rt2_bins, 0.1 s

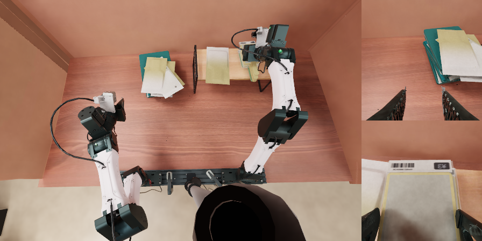R 564 -299 249, 70 5 -71, 6 -100 -1, 74. L 327 314 250, 90 -8 -42, -9 -100 0, 39. Camera 16 35 900, 31 1 -95, -2 -100 -2

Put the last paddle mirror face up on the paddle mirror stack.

0 131 124 124 129 128 128 163 118 145 125 129 122 154 145
